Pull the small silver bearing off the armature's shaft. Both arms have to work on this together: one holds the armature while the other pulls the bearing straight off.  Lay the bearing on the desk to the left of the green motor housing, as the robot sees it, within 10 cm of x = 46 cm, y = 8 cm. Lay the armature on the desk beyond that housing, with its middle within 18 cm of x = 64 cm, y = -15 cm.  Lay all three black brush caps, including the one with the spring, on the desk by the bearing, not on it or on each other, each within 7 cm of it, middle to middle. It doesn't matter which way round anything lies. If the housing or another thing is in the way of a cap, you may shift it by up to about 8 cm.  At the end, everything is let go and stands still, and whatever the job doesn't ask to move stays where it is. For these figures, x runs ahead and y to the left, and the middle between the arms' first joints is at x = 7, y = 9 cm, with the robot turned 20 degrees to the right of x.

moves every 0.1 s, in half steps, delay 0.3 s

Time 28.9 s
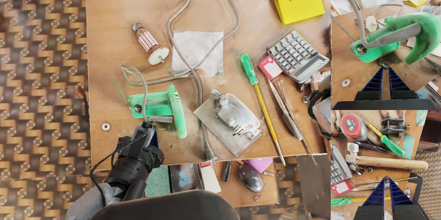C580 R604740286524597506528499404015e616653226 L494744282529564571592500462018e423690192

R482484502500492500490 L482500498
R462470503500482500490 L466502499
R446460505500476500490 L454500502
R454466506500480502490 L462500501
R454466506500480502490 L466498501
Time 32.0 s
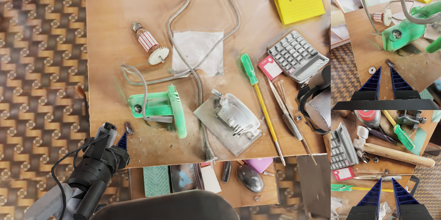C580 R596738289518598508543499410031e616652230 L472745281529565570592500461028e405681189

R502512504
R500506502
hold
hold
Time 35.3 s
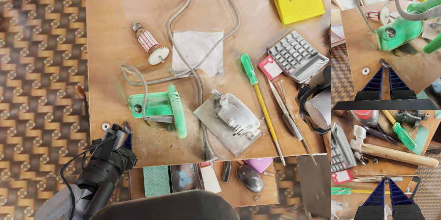C580 R597741289518598507540499409014e615654230 L476747280529565570593500462018e409683188

R504498498
R504498500
hold
hold
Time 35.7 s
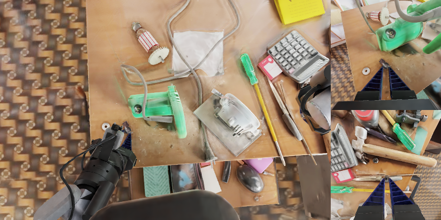C580 R597740289517598507540499409014e615653230 L476746280529565570593500462018e409683188

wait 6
R492494499500496500490 L492500501
R482486500500492500490 L484500501
R462470501502482500490 L478506502
R446458505502474500490 L478510502
R456470504502480500490 L482512500
R458470504502480502490 L492512497
R450462501502474500490 L500514496
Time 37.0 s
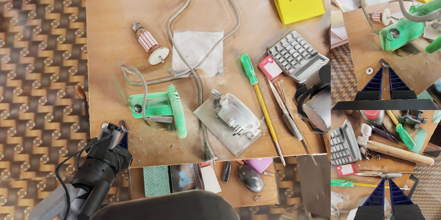C580 R592735289518598509548499412014e616651231 L473746281529564571592500461018e407682188

R446458505504474500490 L500514496
R444460505502474502490 L500508498498500498514
R442456503502472502490 L500504498498500498511
R446458505502474500490 L500502498500500500508
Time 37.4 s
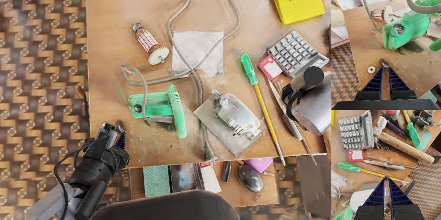C580 R583728289516598513561500421014e616650234 L471748281529564571592501461018e406681188

R444460503502474500490e496472543
R440460503502472500490e494468547 L500502496
R448462505504474500490 L500502498
R444466503504474502490 L499492494
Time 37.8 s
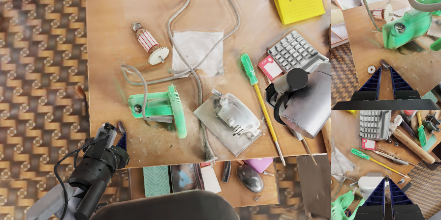C580 R572719290513598516575501434014e614648240 L471749281529565571592500461028e406681188

R436466502502470502490 L497484488
R440472501502474500490e480478548 L499484488
R438478504502474500490e477472552 L486476479498504500500
R434478502502472500490 L473466472498506500500
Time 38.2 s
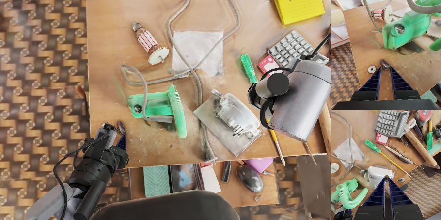C580 R562712290510598520586502449014e612645248 L471748281529564571592500461028e405681188

R438482500502474502490 L472468474
R440488499502476502490 L463478471500504498500
R436492500502474500490e462486548 L447484465500504498500
R432492500502474500490e460476550 L438488463498504500500
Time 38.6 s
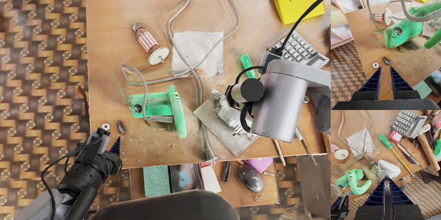C580 R549707291506597522594502466014e606643258 L467742277531565569591501459028e399675186

R436494502502474500490 L442488463498504500500
R430498500502474500490 L440488463500504500500
R432500500502474500490 L440488463500504500500
R432500500502474502490e453480538 L438488463498504500500
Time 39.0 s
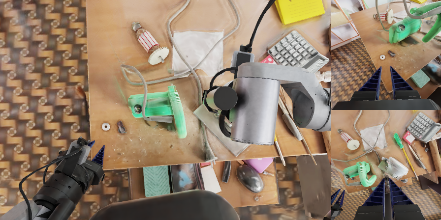C580 R536705291501597524599503483014e598642267 L457738270534565568590500456028e391664181

R432500500502474500490e453470538 L438488463498506500500
R436500502502474500490 L438490463
R432500498500474500490 L436492464498504500500
R430500498502476500490 L434490462
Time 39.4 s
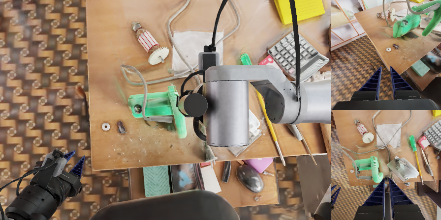C580 R523705291496597525600503502014e588642274 L445735264536565567588500452028e385650175

R432500500502476500490e446480527 L434490462498504502500
R432500500502474500490e446472525 L438492463
R428498502504472500490 L441492467500504500500
R434500498502474500490 L449494468
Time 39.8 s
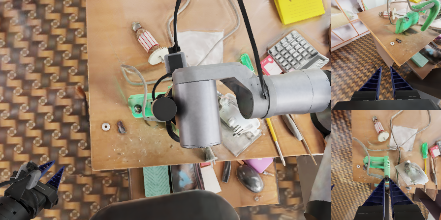C580 R509705291492597525598503520014e577641280 L433732257539564566586500449028e383638170

R434504500502474500490 L460498478
R430508500502472502490 L474498484498500500500
R440508499502478502490 L483498487
R444518501502476500490e454496504 L489500491
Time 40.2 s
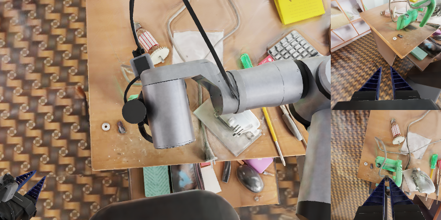C580 R495705291487596524592502539014e566638284 L422730251541564565585500447028e384631166

R436528502502470500490e450500503 L495502494
R452522500502478500490 L498502496
R458530502502478500490 L498502496
R452544504502470500490
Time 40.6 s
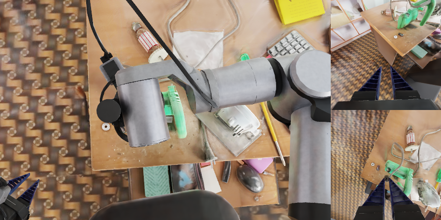C580 R482708291482596523583502556014e556639285 L419729249541564565584500446028e385629165

R462538501500478500490
R470544501500480500490
R466558503502474500490
R474556500502478498490
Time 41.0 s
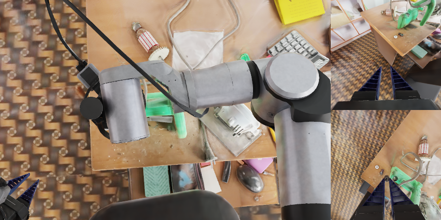C580 R473715292478595520571502571014e549641284 L419729249541564564584500446028e385629165

R476556502502478500490
R472562503500474500490
R476562502500478498490
R478560502502480500490e476534482
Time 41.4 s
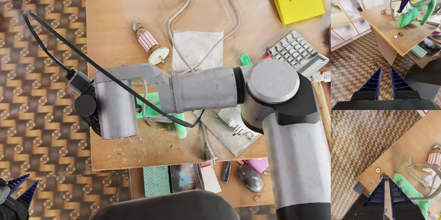C580 R466725293475595517558500582014e544645282 L419729249541565564585500447028e385629165

R480558502502480500490e478534482
R484552499500484500490
R488532501500492500490
R494528499500496500490
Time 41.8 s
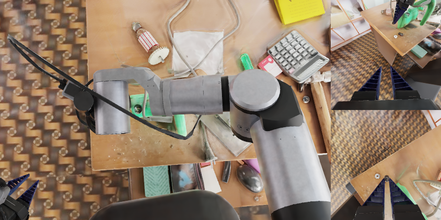C580 R461737294472595514542499591014e540651279 L419729249541565564585500447028e385629165

R494526497500496500490
R496526496
R496520498500496500490
R496518498
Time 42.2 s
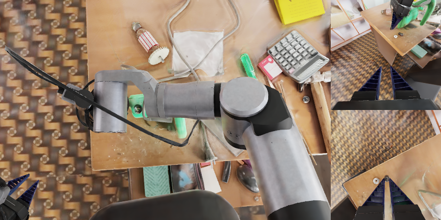C580 R459744295471595512537499593014e537654277 L419729249541565564585500447028e385629165

R498516496
R497514494
R498512496
R498512496
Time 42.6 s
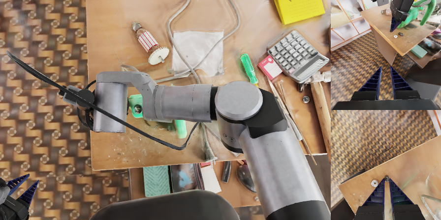C580 R459748295471595512535499594014e535656276 L419729249541565564585500447028e385629165

R498510496
R498506498500498500514
R498502498500498500514
R498502496500500500511
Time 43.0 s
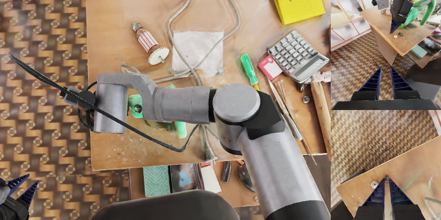C580 R459750295471595512535499594014e535657275 L419729249541565564585500447028e385629165

R498502496
R498500496
R498500496
R498500496
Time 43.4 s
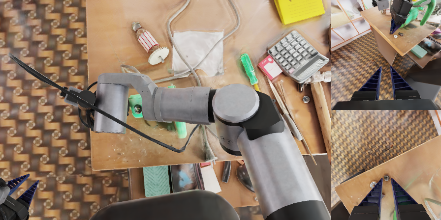C580 R459750295472595512535499594026e535657275 L419729249541565564585500447028e385629165

R498500496
R498502496
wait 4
R500480498
R502460500500502500500
R512430501498518502500
R524416498496532502500
R530408495498534502500
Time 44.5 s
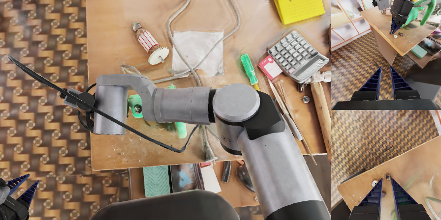C580 R459748294472595512535499594026e536656276 L419729249541565564585500447028e385629165

R530410493498534502500
R530412495498534502500
R532414495498534502500
R538422497498534502500
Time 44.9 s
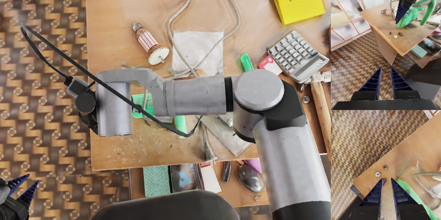C580 R464734293474595515554501584026e542651280 L419729249541565564585500447028e385629165

R542428498496536500500
R550440499496536500500e537488505
R556448503498536502500e545490504
R564464502498536502500
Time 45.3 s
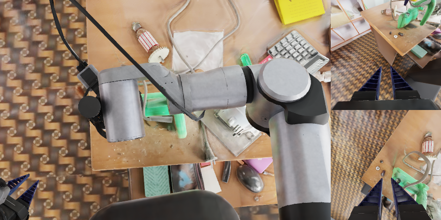C580 R473716292479596520577504564026e549644283 L419729249541565564585500447028e385629165

R567472504498534500500
R546484502498522500500
R547492504498520502500
R563494504496526500500e556478497
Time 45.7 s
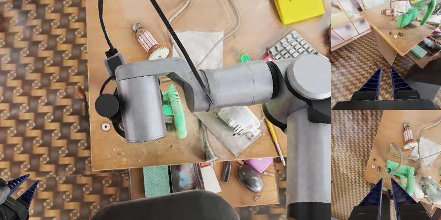C580 R485707292484596523591505541026e558641284 L419729249541565564585500447028e385629165

R559496505498522500500e550472497
R555496507500522500500
R567498504498528500500
R559500505498524500500
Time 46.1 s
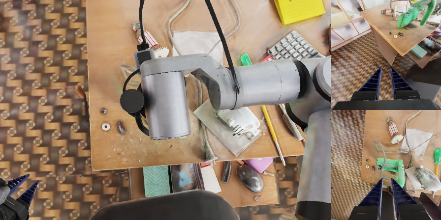C580 R495706292488597522597506525026e566640283 L419729249541565564585500447028e385629165

R559500505498524500500
R567502506496528500500e557480481
R559502505498524500500e549478482
R559506505498524500500
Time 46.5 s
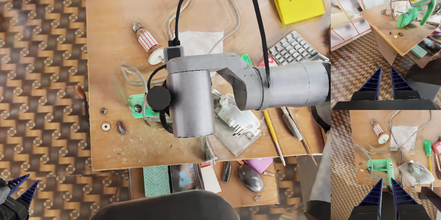C580 R507705294491597524599507508026e576637281 L419729249541565564585500447028e385629165

R567508504496526500500
R559506505498524500500
R557510505498524500500
R563514506498528500500
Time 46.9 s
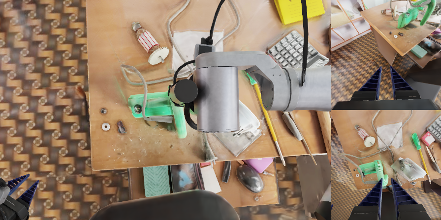C580 R521706295496597523599507487026e588634277 L419729249541565564585500447028e385629165

R557512505498524500500
R555514505498524500500
R563520506498528500500
R557518505498524500500
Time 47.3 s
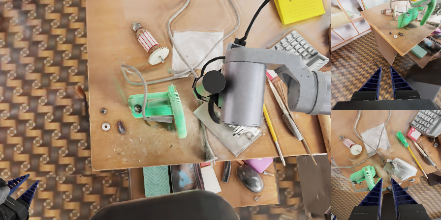C580 R534709296500598521595507468026e597632271 L419729249541565564585500447028e385629165

R557518505498526500500
R563522506498530500500
R557520507498524500500
R555520507498524500500
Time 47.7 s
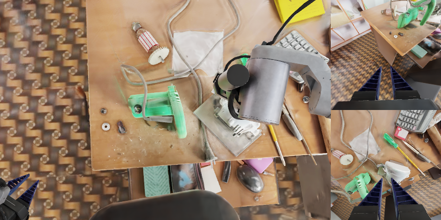C580 R545713297503598520587507452026e604630265 L419729249541565564585500447028e385629165

R563524506496530500500e523500470
R559522505496526500500e520500474
R557520507498526500500
R563522508498528500500
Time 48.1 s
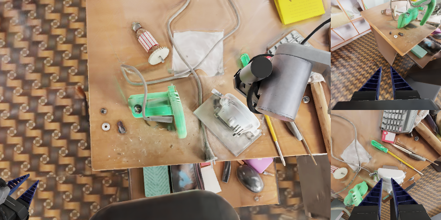C580 R556717298507598517576506436026e609628259 L419729249541565564585500447028e385629165

R557520505498524500500
R557520505498526500500
R563524506498530500500
R559520507498526498500
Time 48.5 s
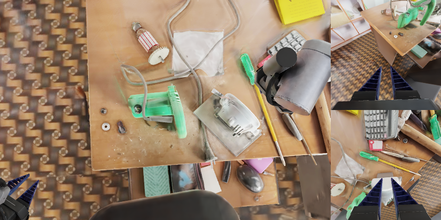C580 R568722299509599513563505423026e612628254 L419729249541565564585500447028e385629165

R559520505498524498500
R565524506498528500500
R561522505496526500500
R559522505496526500500
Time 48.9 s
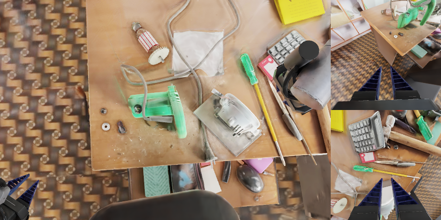C580 R578726300511599510549504413026e614627252 L419729249541565564585500447028e385629165

R563524506498528500500
R556522503498524500500
R544522502498522500500
R537524505498522500500
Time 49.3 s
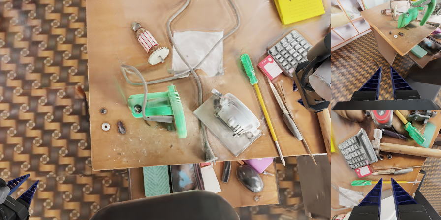C580 R591731301512599506530502404026e615627250 L419729249541565564585500447028e385629165

R530522503498518500500e498524498
R524518502498514500500
R520512502498512500500
R510512501500510500500
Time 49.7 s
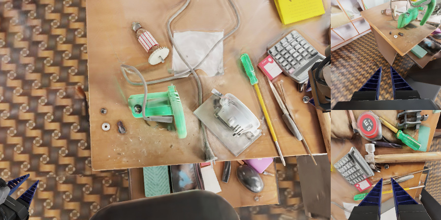C580 R600736302512599502514500401026e615630249 L419729249541565564585500447028e385629165

R502512502500506500500
R498514500500504500500
R502512500500506500500
R500512500
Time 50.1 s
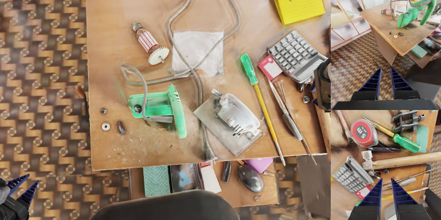C580 R603739302512599500506500400026e614633249 L419729249541565564585500447028e385629165

R500512500498506500500
R500508500
hold
hold
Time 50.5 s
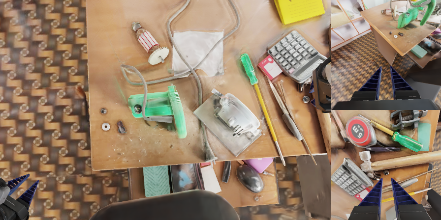C580 R604742302512599500503499400026e614635250 L419729249541565564585500447028e385629165

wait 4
R498508500
R498516500
R500522502
R502526502
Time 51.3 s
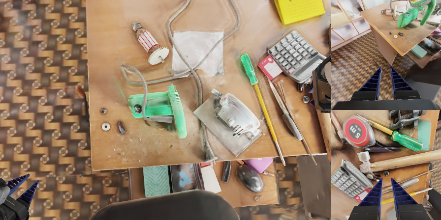C580 R604743302512599499501499400026e613636250 L419729249541565564585500447028e385629165

R502528500
R502526500
R502522498
R502518500
